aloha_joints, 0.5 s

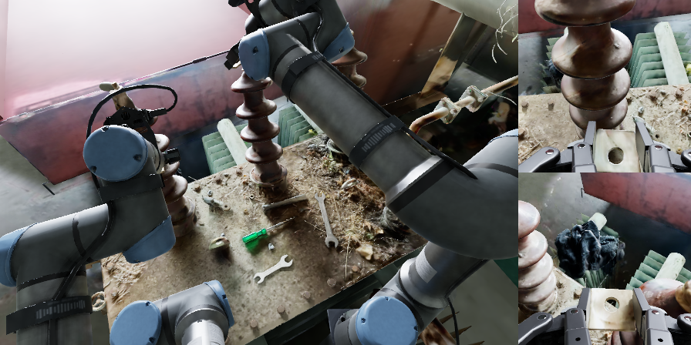R joints -55 -96 -74 -62 108 -18, 575 59 525, 31 58 -75, 85 -52 -4, 39. L joints -71 -39 -126 -65 91 -1, 324 251 403, 60 22 -77, 34 -94 0, 36. Camera -112 -13 903, 63 1 -78, -1 -100 -2
[-1.231, -0.687, -2.192, -1.138, 1.580, -0.015, 0.41, -0.962, -1.673, -1.295, -1.078, 1.877, -0.310, 0.44]

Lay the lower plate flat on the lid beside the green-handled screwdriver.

[-1.231, -0.687, -2.192, -1.138, 1.580, -0.015, 0.00, -0.784, -1.461, -1.885, -0.584, 1.683, -0.125, 0.00]
